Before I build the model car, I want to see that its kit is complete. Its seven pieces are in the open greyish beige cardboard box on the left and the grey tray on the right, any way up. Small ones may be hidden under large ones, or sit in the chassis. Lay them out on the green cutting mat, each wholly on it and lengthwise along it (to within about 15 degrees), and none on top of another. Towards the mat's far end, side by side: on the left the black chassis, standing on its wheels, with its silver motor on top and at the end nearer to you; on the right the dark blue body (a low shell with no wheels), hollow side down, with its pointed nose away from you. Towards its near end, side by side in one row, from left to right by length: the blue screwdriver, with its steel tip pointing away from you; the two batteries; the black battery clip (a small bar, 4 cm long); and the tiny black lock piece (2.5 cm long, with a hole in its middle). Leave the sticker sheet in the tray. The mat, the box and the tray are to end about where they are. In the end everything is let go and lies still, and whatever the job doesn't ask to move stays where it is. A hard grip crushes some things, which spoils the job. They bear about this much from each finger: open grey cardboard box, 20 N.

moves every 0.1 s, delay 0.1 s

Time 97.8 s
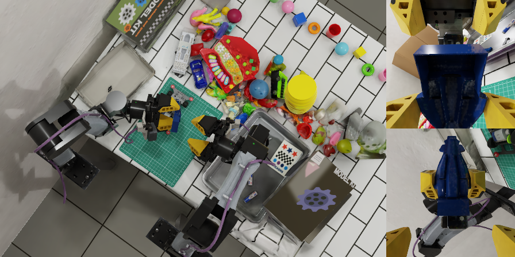C585 R508817280415524547487577437076 L501824291599507485485576437055

R482502505
R481501508503499499500
R488499508504500499500
R491499510504500499500
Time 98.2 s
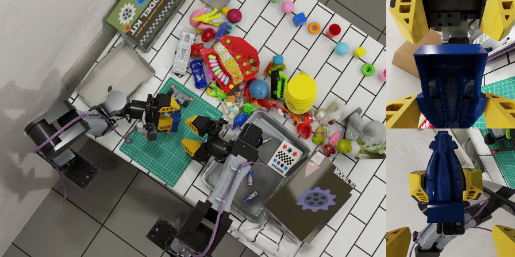C585 R503819281415525546488576436076 L501824291599507485485576437055

R491499509503500499500
R489499508503500500500
R488499507503500500500
R490498508504500499500
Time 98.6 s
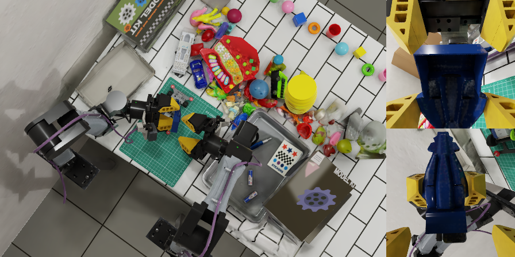C585 R501820282415525546488576436076 L501824291599507485485576437055

R491497508504500499500
R492497508504500499500
R493497506504500499500
R495497505504499499500
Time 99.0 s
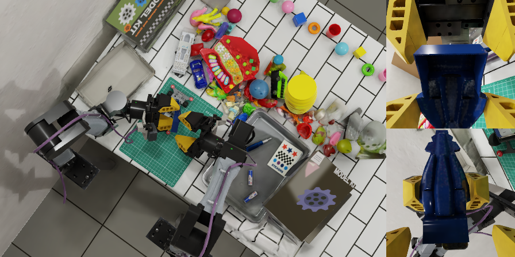C585 R499821284415525547487575436076 L501824291599507485485576437055

R496496504504499499500
R496496503504499499500
R496496503504499499500
R496496502504499499460
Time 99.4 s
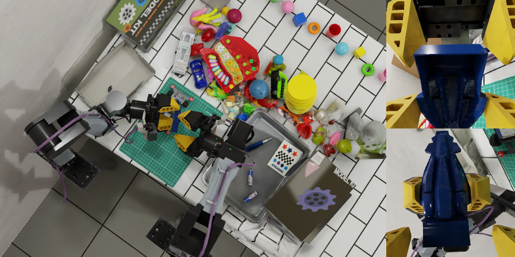C585 R498821284415525547487575436076 L501824291599507485485576437055

R497496501503499499460
R498497500502500499460
R499499499501500500460
R499499499501500500460
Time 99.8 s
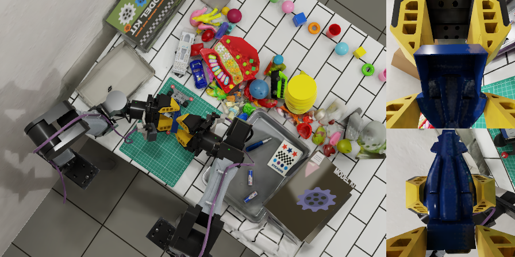C585 R498820285415525547488577438043 L500824291598507484484577438055

R499499500500499500460
hold
hold
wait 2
L500500500499499500519
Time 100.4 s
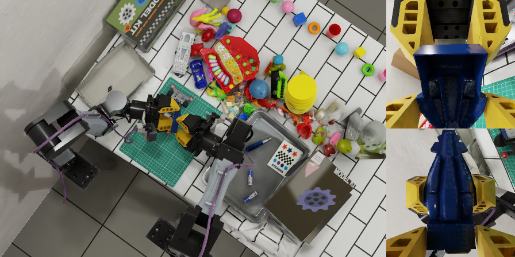C585 R498820285416525548487577438043 L500824291598507484484577438055

L500500500499499500519
L500501501499499500517
R502500501
R504500502
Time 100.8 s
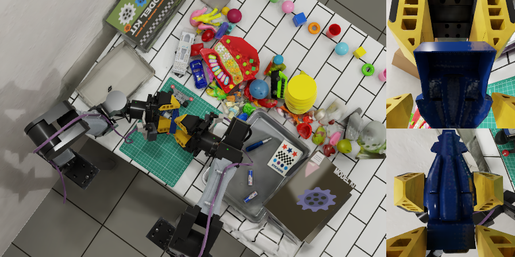C585 R496820284415525546489578438043 L501824291599507485485577438073

R503501501
R503501501
R503502501
R502502501
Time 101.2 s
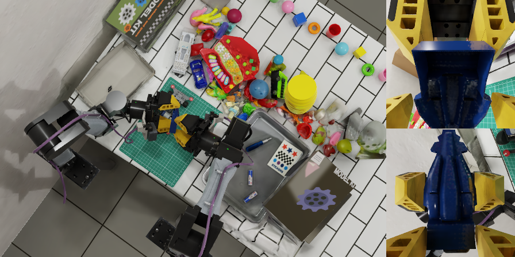C585 R497819285415525546489578439043 L501824291599507485485577437073

R501502501 L500502499
R501502501 L500502499
L500503499
R501502501 L500503499
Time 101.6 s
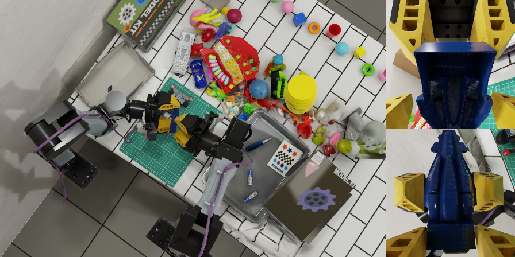C585 R497819285415525546489578438043 L501823291599506485486577438073

L500503499
L500503499
L500503499
L500502499
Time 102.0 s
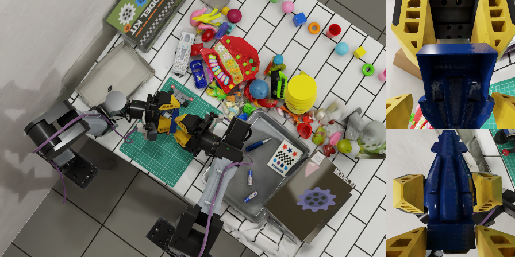C585 R497820285415525546489577437043 L501823291599506485486577438073

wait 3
L495501501
L491501503
R504499499 L482500504
R508497497501501500490 L475498504
R513497494501500498490 L469496504499499500500
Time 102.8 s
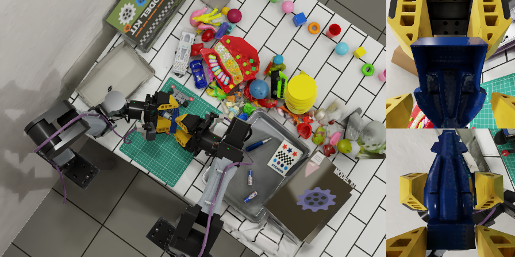C585 R497820285415525546488577438042 L498826292599508487485575436073

R515497489499499496490 L468491501498500500500
R511502488497496491490 L472492500494498502500
R506508485494494486490 L475497501488496506500
R500515484492492480490 L477505500482494510494
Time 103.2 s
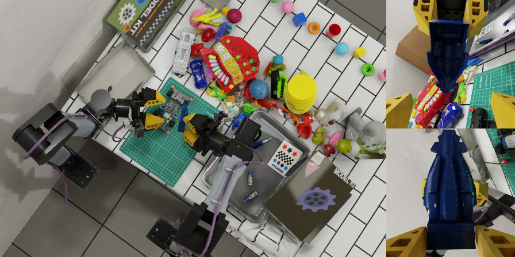C585 R503818285416527548491580440042 L490824295599508493489574434073

R497520484490491476490 L478511501477492513494
R496523485490490473490 L478515502475490515494
R497523485490490471490 L478519504473487517500
R497522486491490469490 L477522505472485518500
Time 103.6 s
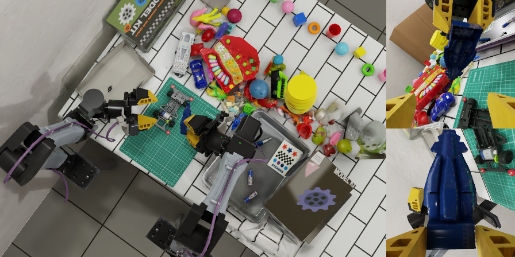C585 R505821284420542543507578437042 L485822295599514497489565424066

R500520486492491468490 L476525505472485518500
R502517487494492467490 L476525506472484518494
R504513488496493466490 L476522507473484518494
R506510489499493465490 L477516507475483517494
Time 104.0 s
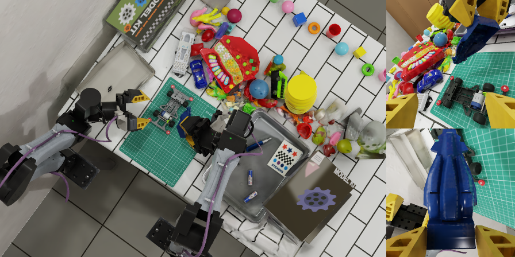C585 R504829282430563532530567433042 L479826297596528506493545411062

R508510491500494465490 L477511508476483516500
R509513491500496465490 L476510506477483516500
R510516490500497465490 L475511505477483517500
R511517489500498465490 L475510504478483517494
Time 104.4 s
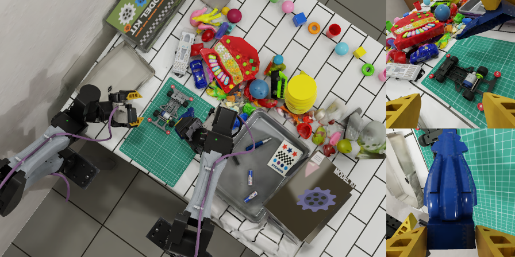C585 R503832280450582526555554436042 L473830300587547514504522403057

R513515491502499465490 L475509504479483516494
R515514493504500464490 L474509504479482516494
R516512495505500464490 L473507503480482516500
R518511497507501464490 L474506503481482516500
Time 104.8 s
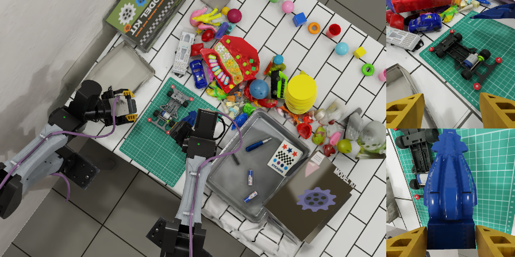C585 R503838278472593524571537440042 L467834302576563517518506402049

R519509498508502464490 L474507502481482517500
R520507498510503464490 L473508501481482518494
R520504500511503464490 L472508501481481518494
R520501502512504468490 L472507501482481518494
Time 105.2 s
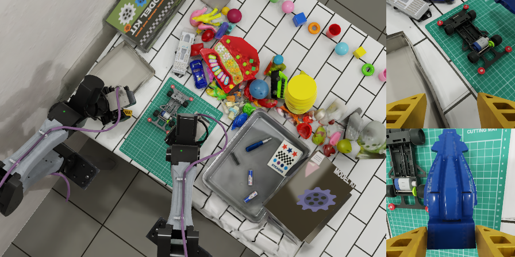C585 R504843276494596526580521443042 L462836304564575518532496405046

R521497504511505472490 L471506501483481518500
R520493504510505479490 L471506500483481519500
R518490503509505483490 L471505500484481519500
R515494501507504487490 L471504499484481520495
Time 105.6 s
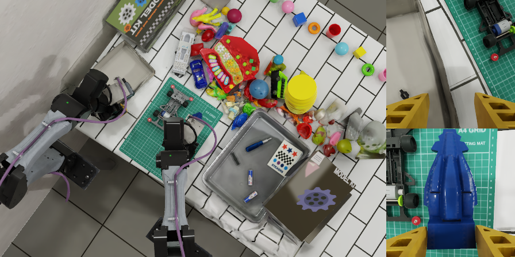C585 R506847276514594531583506444042 L456839307544588515551489415040

R513498500506503489490 L470504499485482520495
R511507499505503491490 L470503498485482521494
R510513499504503491490 L471502497487484520500
R510513499504503491490 L475500496489487516500
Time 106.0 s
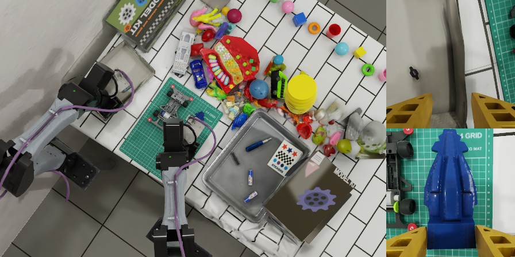C585 R507848277517593534582505444042 L450842309525596510566490426033

R510514500503503491490 L477499494490488515500
R509515500503502491490 L479498494491490513500
R509514499502502492490 L480498494492491512500
R509512498502502492490 L482497494492492511500
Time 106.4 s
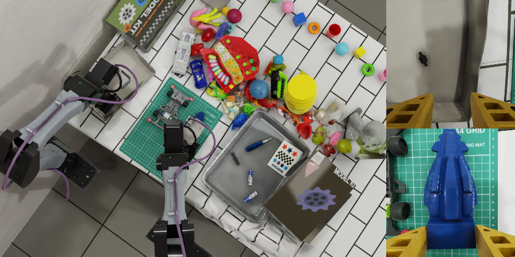C585 R507852277517592535582506443042 L447843310514599506574494433032

R509507499502502492490 L485496493493494508500
R509507498502502492490 L486495494494495507500
R509509497501502492490 L486495493494496507500
R509510496501502492490 L486495494494496507500
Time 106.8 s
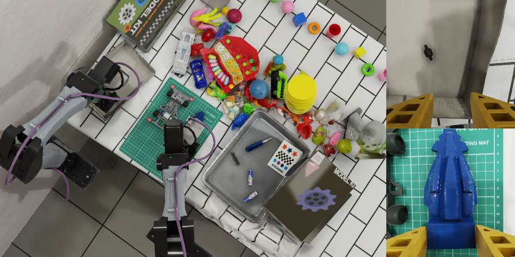C585 R507855278517592536582507443042 L445844310506600503578497437032

R509509495500502492490 L488495494495496506500
R509507496501502492490 L489494493495497505500
R509505496501502492490 L490494493496498504500
R509505495501502492490 L490493493496498503500
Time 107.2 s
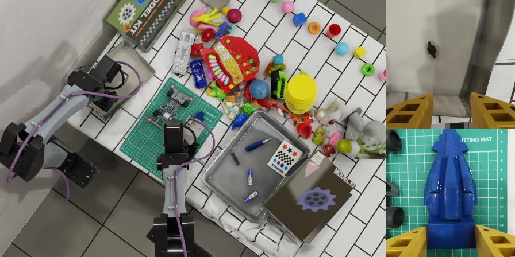C585 R507857278517591536582507443042 L444844310503600502579498439032

R509505494500502492490 L491494493496499503500
R509504494499502492490 L492494493496499503500
R509504493499502492517 L493496494496500502500
R509504493499502492517 L495498494497500502500
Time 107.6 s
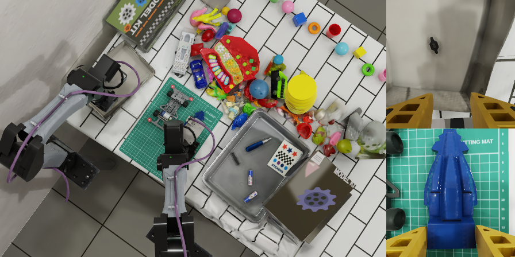C585 R507857279518591537582507444042 L443843310502600501580499440032

R509504493499502492516 L497499496
R508502496500502493500 L499500498
R506498500501502495500
R504497501501501497500
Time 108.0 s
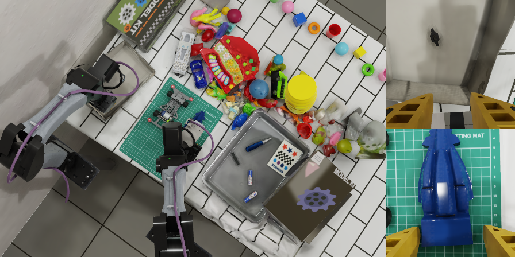C585 R509858276523591536582502443058 L441843308500600498580499440032

R502498501
hold
hold
hold
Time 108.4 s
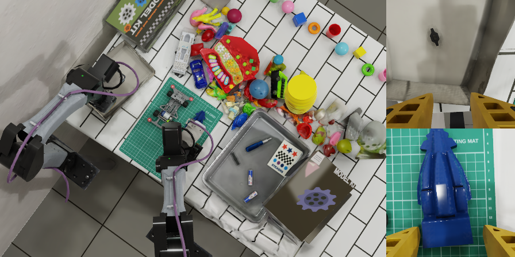C585 R510858276525590536581500442058 L441843308500600498580499440032

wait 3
R498494499 L502503500
R497489497 L503506500
R496476494 L503514500
R495463490500501501500 L503522500
R506455488498504502500 L504528497
R517453490496506503500 L504530494
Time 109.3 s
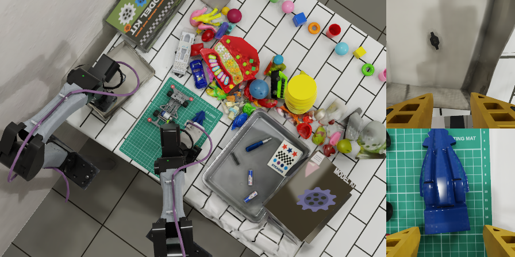C585 R509854275525590535582500442058 L441845309500600498580499440032

R532465490492509505494 L506522494
R542477487489511506494 L507515494
R538486486488509508500 L507510494
R535492488487507509495 L506509492
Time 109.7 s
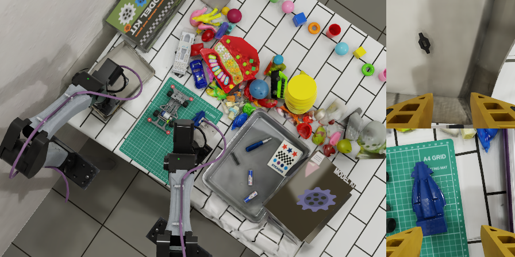C585 R517844275527591532575501434053 L442849308500600498579499439032

R533498489486506511495 L504509491
R533499490487506511500 L503508490
R534499490488506512495 L503508490
R534499491489506513495 L503507490
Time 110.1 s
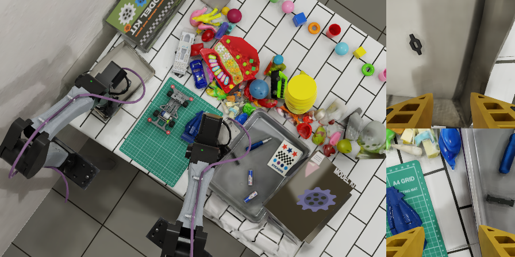C585 R533842273525595519565498424048 L444850306500600498579499439032

R533500491490506513500 L503507491
R533502491491506514495 L501506493
R532504490492507515495 L501506494
R530504491492507515500 L500506494
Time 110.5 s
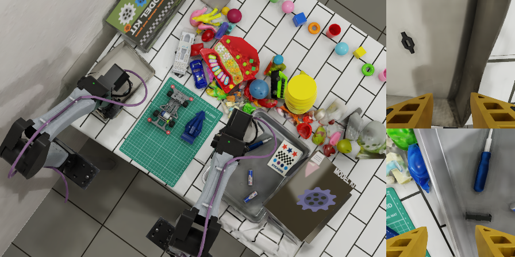C585 R547842273519598510556498417042 L445850305500600498579499439032

R531505491493507516500 L500506495
R530506491494507516500 L499505496
R521505491495505515500 L498505497
R512504490495504514495 L497504501
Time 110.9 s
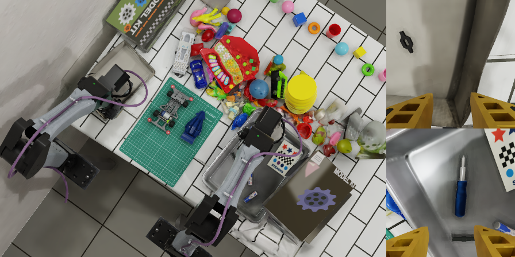C585 R561845272512599504546498411040 L446851304500600498579499439032

R505502491496502513495 L496502504
R499500493497501511500 L495499511500495499500
R496500493498500510500 L495495518500492499500
R493499492498499509500 L498492523500488499500
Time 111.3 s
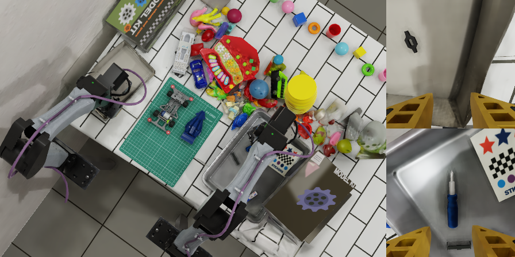C585 R566846272507600502542499409036 L445850305500600498580499440032

R492499494498499508500 L499491520499486500500
R493499494498499507500 L498494513498486501500
R494499495499499507500 L497496508497486501500
R495500495499499506500 L497498505496486501500
